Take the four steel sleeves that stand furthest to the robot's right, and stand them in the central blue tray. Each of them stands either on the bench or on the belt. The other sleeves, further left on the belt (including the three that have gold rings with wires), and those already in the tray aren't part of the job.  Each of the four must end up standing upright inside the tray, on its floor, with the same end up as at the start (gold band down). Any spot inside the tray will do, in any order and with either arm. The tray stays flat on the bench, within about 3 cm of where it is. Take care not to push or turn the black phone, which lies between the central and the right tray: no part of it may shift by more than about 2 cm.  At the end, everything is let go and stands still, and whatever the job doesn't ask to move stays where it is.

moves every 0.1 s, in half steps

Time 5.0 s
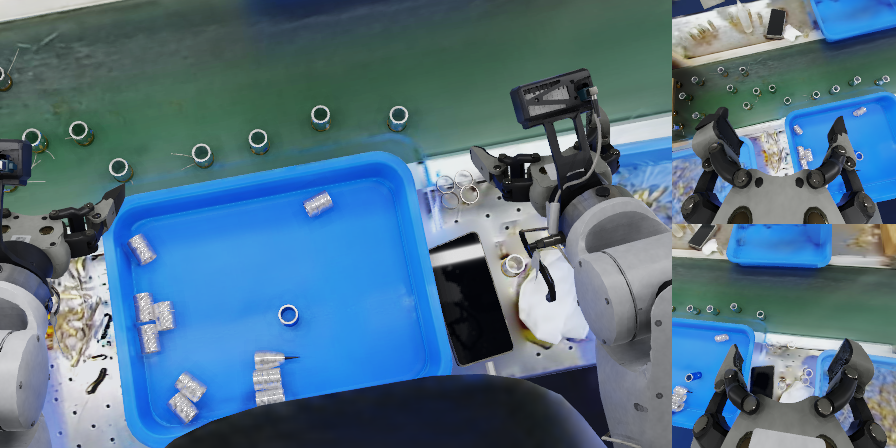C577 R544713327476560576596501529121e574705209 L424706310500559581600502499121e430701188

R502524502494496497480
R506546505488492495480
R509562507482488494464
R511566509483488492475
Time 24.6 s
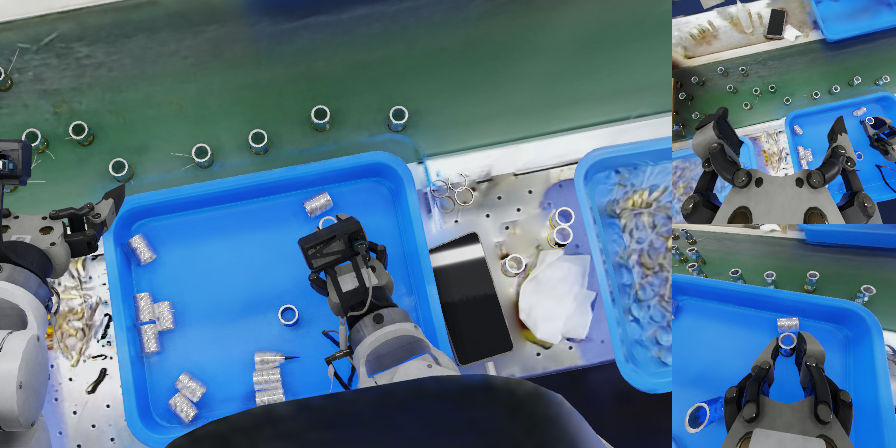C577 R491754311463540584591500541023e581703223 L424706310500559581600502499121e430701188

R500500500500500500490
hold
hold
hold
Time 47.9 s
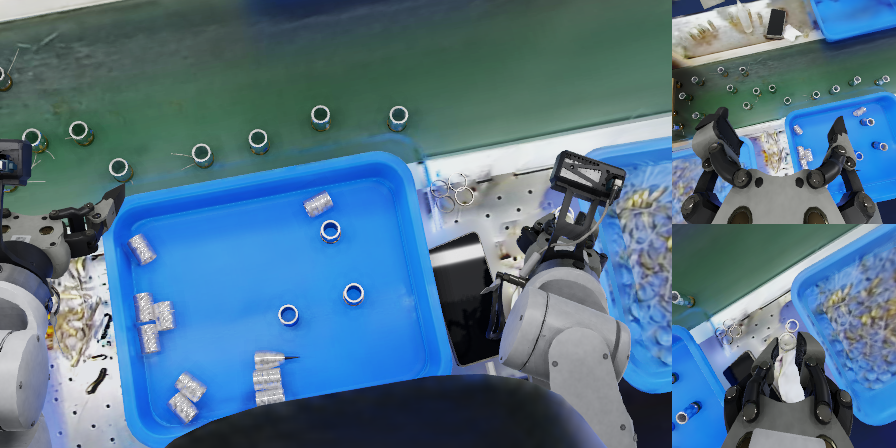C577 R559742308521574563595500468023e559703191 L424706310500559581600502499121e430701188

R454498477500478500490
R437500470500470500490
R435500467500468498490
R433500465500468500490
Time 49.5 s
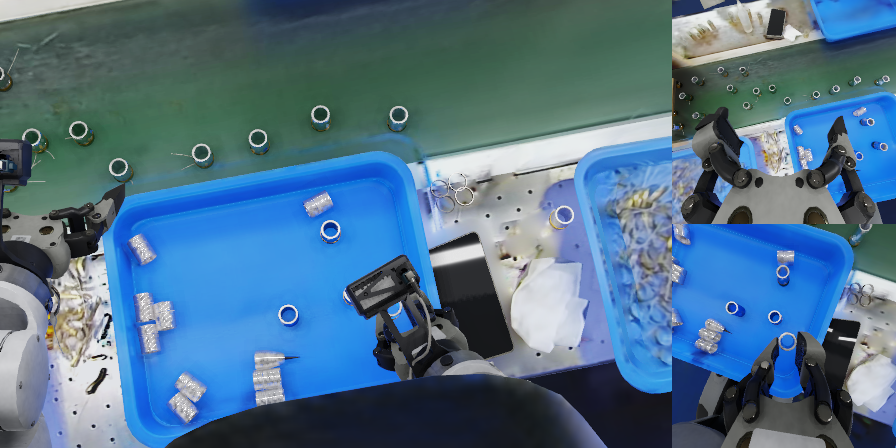C577 R508742283464574556584500554023e575698182 L424706310500559581600502499121e430701188

R448526477500472500490
R469524487500482500490
R483526492502492500490
R490530497
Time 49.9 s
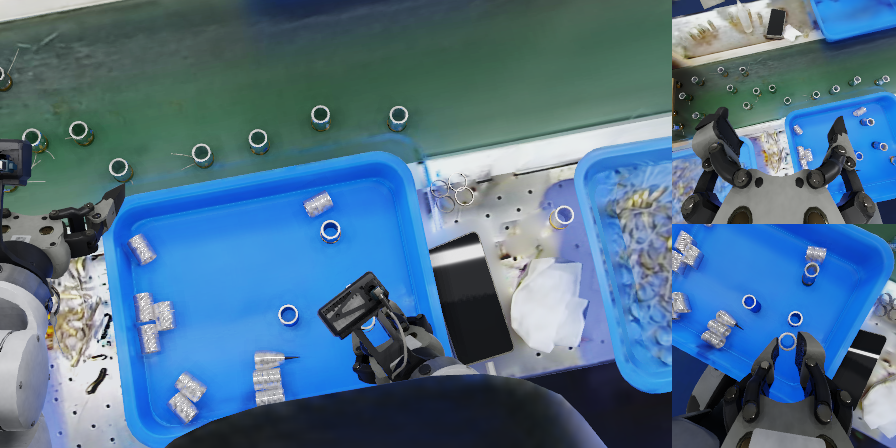C577 R502747280458574552578500563023e576698185 L424706310500559581600502499121e430701188

R493532493
R494520497
R496516500
R498514502
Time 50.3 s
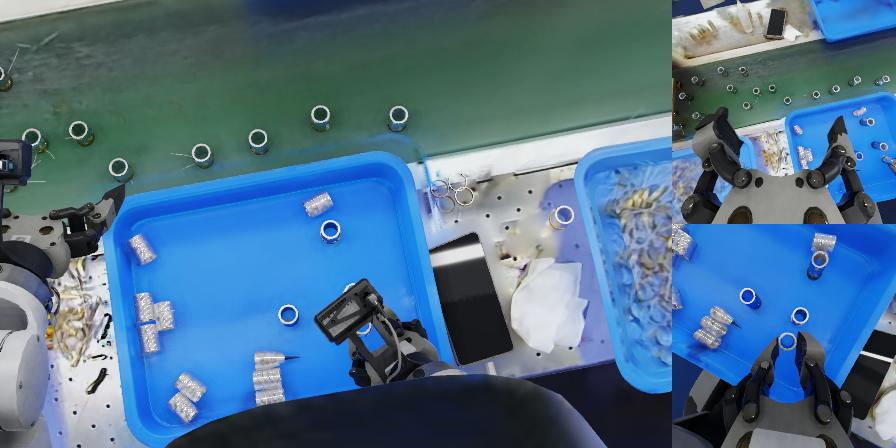C577 R501751279458574552578500563023e576698185 L424706310500559581600502499121e430701188

R500516502
R500514502
R500514502
R500514502
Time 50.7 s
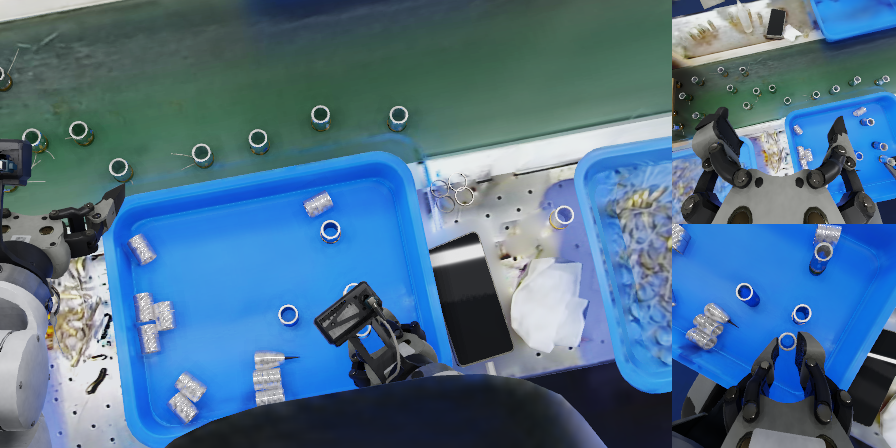C577 R501754279458574552578500563023e576698185 L424706310500559581600502499121e430701188

R500512504
R500506504
hold
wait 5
R500500500500500500525
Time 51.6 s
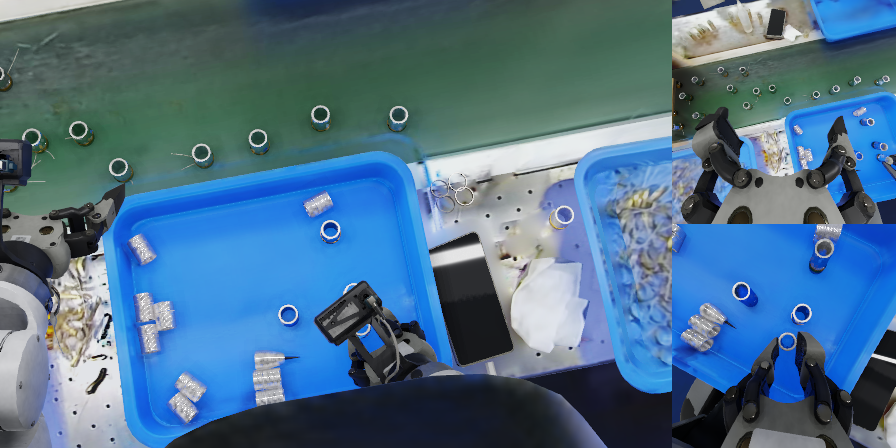C577 R501755280458574552578500563024e576699185 L424706310500559581600502499121e430701188

R500500500500500500525
R500500500500500500521
hold
hold
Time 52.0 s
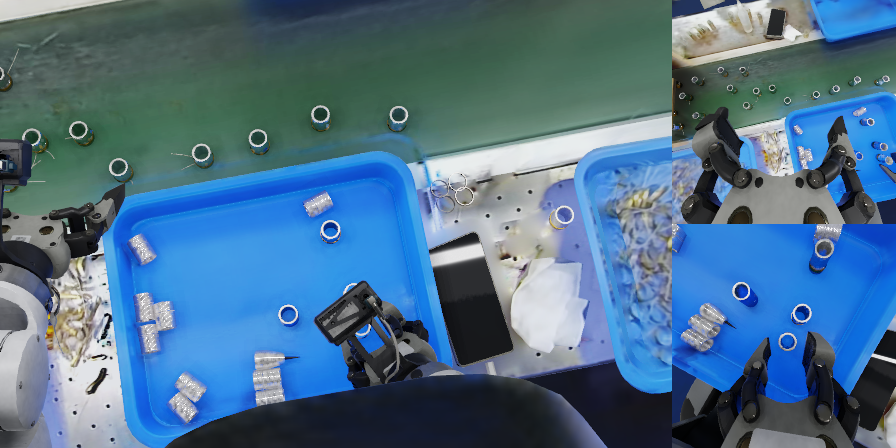C577 R501755280458574552578500563046e576699185 L424706310500559581600502499121e430701188

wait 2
R500474500
R500450500
R511442509496492498500
R525450513491484493500
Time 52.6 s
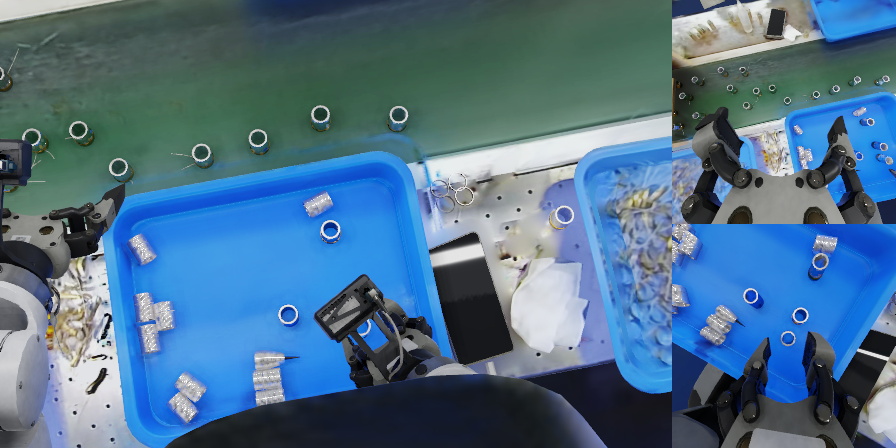C577 R503748279457577547575502566046e577699187 L424706310500559581600502499121e430701188

R543460528489478487500
R547472533488472483500
R553482537490472481500
R554486540490472481500
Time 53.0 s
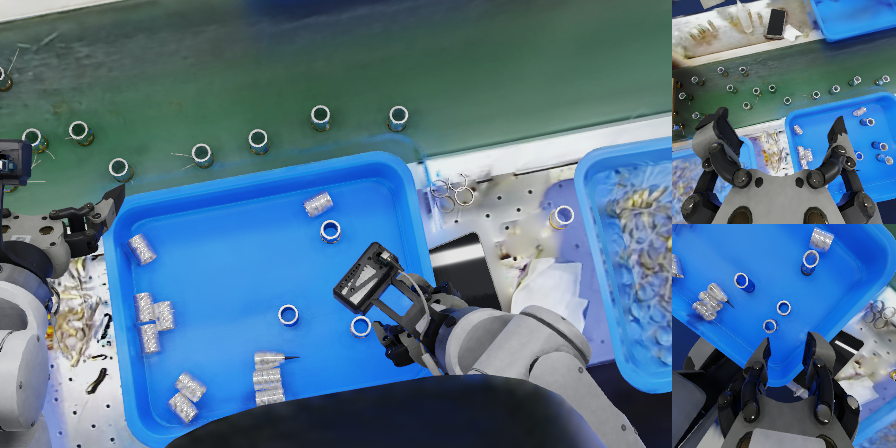C577 R511743284458586530561502579046e581702200 L424706310500559581600502499121e430701188

R557492538490472479500
R556494540492472477500e546492601
R555496538492472477500e558480604
R561498536492470475500
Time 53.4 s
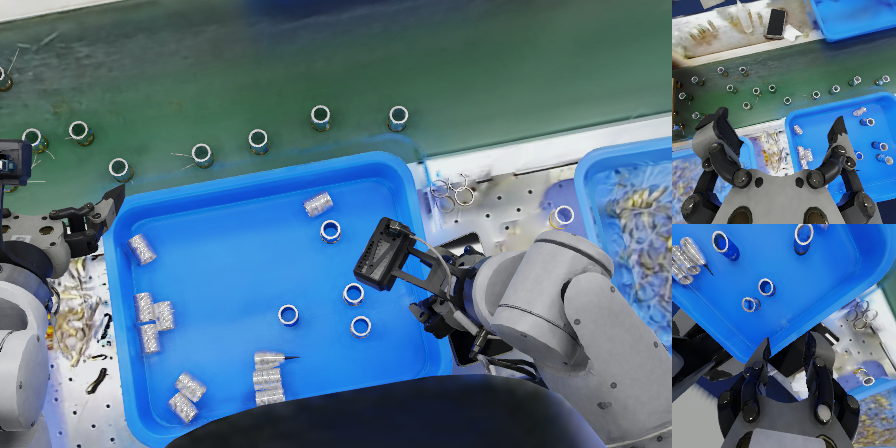C577 R520742289465593515544502590046e589699219 L424706310500559581600502499121e430701188

R559498536494470475500
R565498539495470471500e583420619
R565498537497470472496e568414609
R568498541499470472500
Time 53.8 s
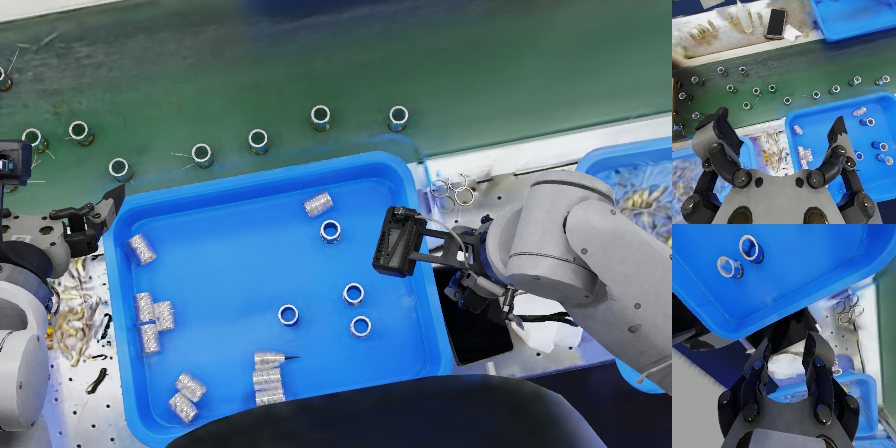C577 R530742294479598504524501597044e602686240 L424706310500559581600502499121e430701188

R565498537499470472500
R559496536499470474500e523426573
R559496536501470474500e518426566
R563496538501472472500
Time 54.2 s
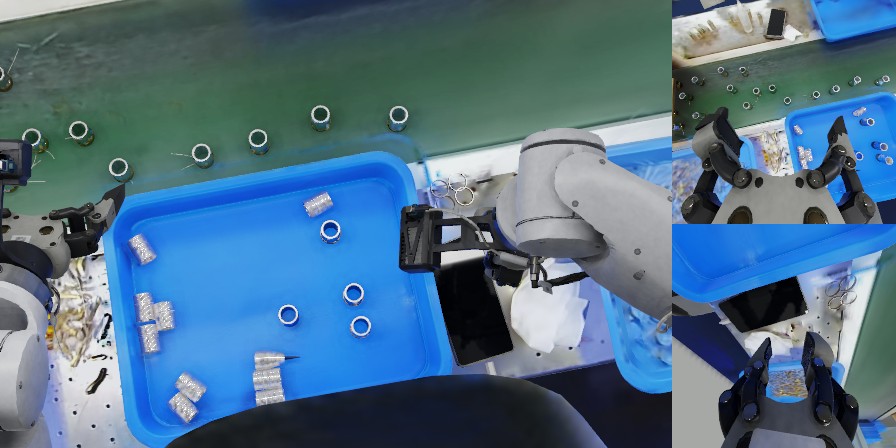C577 R541742300496600499502501600043e606673253 L424706310500559581600502499121e430701188

R559496534503472472500
R557496534503472474500
R557498532505470474500
R557498534505470474500
